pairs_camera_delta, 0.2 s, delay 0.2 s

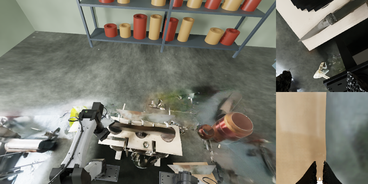R 556 897 995, -4 62 78, -3 78 -62, 9. L -223 260 726, -3 62 78, 77 52 -38, 67. Camera 889, 3 -62 -79

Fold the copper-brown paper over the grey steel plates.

R: position x=-1 y=-32 z=-25 rotation rx=+0.0 ry=+0.1 rz=+0.1 grip=-9 | L: position x=+0 y=+0 z=+0 grip=+1
